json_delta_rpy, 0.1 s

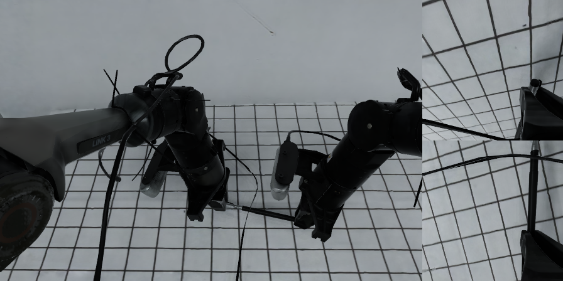R 300 -99 53, -1 27 -96, 96 -27 -9, 7. L 338 35 48, -3 -25 -97, 96 -28 4, 10. Camera 15 37 570, 66 2 -75, -1 -100 -3

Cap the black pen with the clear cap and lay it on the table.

{"right": {"position": {"x": 0.9, "y": 1.8, "z": 0.9}, "rotation": {"roll": 0.0, "pitch": -0.3, "yaw": 0.2}, "grip": 0.00}, "left": {"position": {"x": -0.9, "y": -2.3, "z": 0.3}, "rotation": {"roll": -0.4, "pitch": 0.0, "yaw": 0.1}, "grip": 0.00}}
